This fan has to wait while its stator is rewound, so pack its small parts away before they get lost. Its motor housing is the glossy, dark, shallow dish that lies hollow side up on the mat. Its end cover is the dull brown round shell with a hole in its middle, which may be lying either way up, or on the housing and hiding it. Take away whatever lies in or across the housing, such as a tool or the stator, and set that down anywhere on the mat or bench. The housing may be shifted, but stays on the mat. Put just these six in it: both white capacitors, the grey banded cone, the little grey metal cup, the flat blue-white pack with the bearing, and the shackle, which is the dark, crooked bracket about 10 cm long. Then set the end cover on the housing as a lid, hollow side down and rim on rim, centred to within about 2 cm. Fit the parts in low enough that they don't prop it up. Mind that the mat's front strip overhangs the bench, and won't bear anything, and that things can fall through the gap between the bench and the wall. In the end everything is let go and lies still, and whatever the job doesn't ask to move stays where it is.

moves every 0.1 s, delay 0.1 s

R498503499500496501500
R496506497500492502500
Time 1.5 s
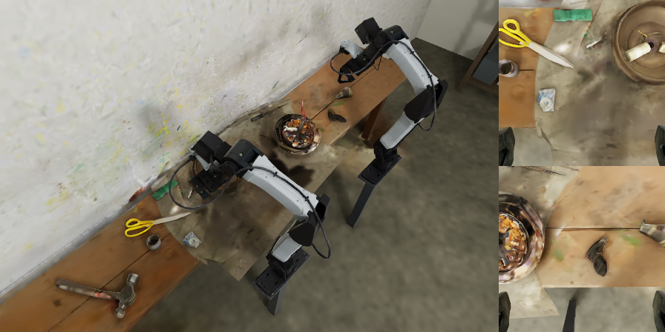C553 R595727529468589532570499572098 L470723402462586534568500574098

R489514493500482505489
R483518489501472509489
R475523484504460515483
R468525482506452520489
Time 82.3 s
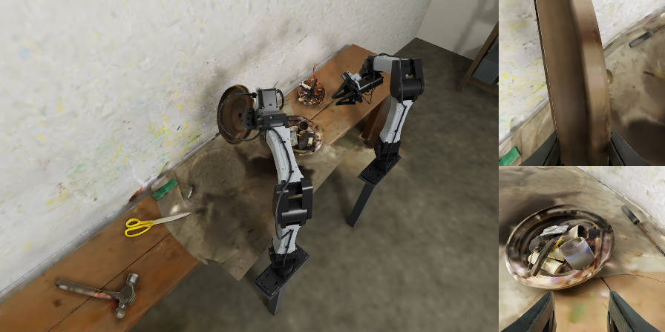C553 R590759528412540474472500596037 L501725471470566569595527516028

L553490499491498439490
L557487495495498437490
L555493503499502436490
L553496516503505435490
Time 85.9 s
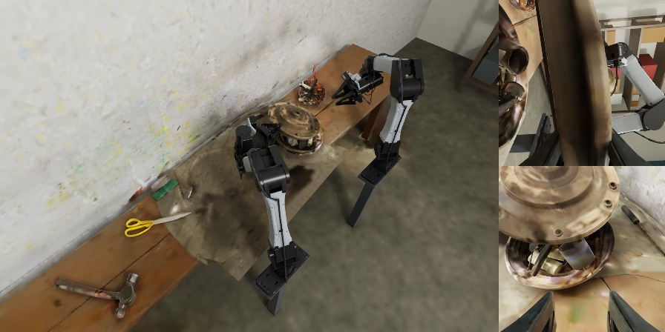C553 R590759528412540474472500596037 L531756487578501562504400496028

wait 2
R498506498
R497513497
R493530494
R489542492
R485552491 L504501506499502500490
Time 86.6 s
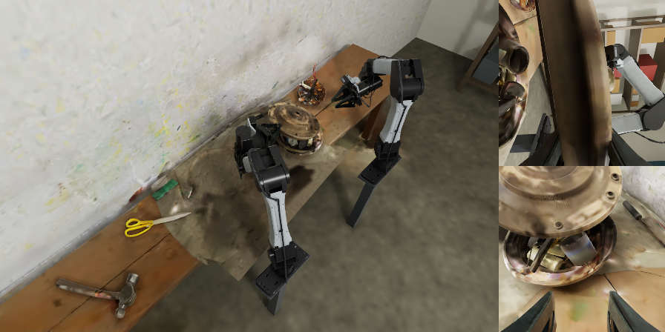C553 R589764527412541474472501596037 L531756487578501562504400496028

R483556494 L509503510498505500490
R483552498503502502500 L519505519498510500490
R483546501504502502500 L526504526498515500490
R482534502505502503500 L532509525499518500490
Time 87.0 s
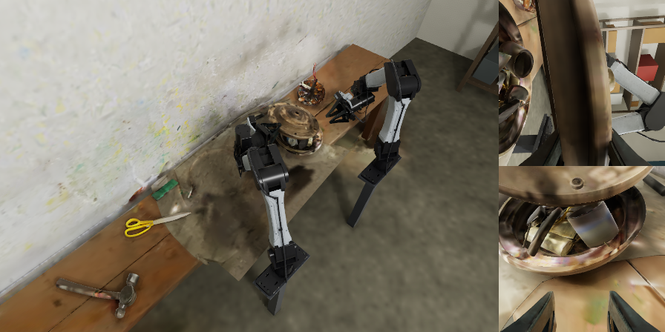C553 R585784521413542472472505596037 L532758492580501560504400497028

R481527503505502503500 L533514519498519500490
R483515502504502503500 L524522508498514499490
R484506502503501503500 L514527502497509499490
R489501503502501503500 L507523498498506500490
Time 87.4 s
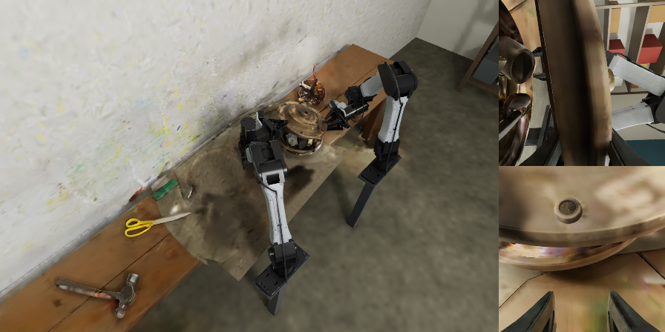C553 R581790520413542474472502596037 L539764497587502549503400498028

R492498502502501503500 L502515497501504500490
R496498501 L500506496503504501490
R497498499 L497506495502503500490
R497497499 L498505496
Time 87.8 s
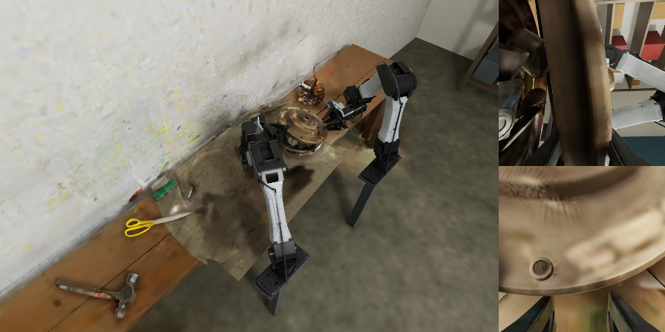C553 R579791521413542475473501596037 L540769497588502547503400498028

R497497498 L498505496
R497495498 L497505497497502503514
R497494498500499503500 L496505497494501506512
R497494500 L496508497491500511522
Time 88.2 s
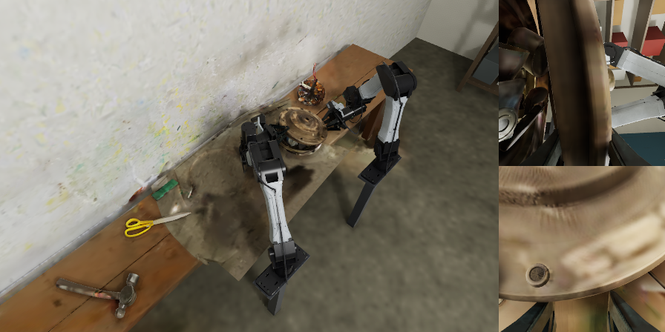C553 R579791520412541475473501596037 L540771496588503547505400496034

R497494500501499503500 L497503497489500514511
R498494501 L499503497488499516516
R498494501 L500508494486499516510
R498494501 L502513490484499513509
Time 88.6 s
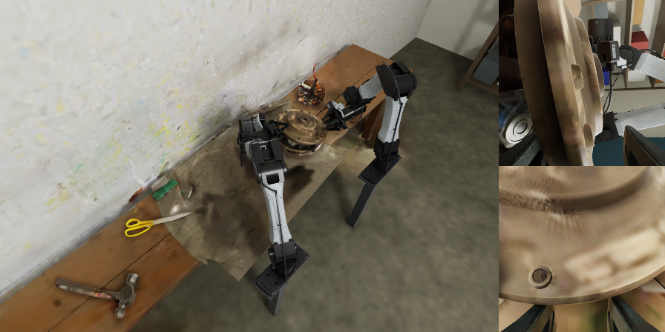C553 R579791520412541475473501596037 L538771499586516548519402498057

R498495501 L505515486484500509500
R498495501 L503510483486501504500
R499496501 L499504481489502501500
R499497502 L495501480490502499500
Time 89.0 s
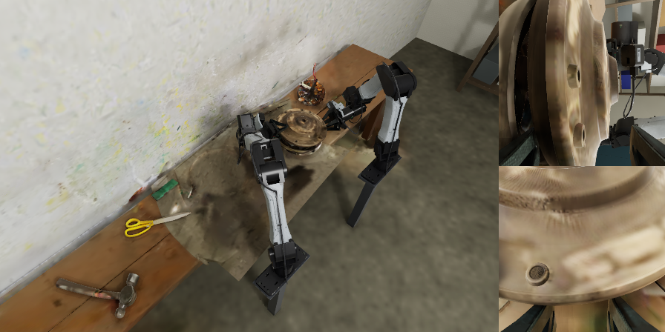C553 R579790520412539475473501596037 L536774499583528548530405503064

R499497502 L489500478490501498500
R499498502 L484500477489501497500
L482500476489501496500
L483497474489502495500
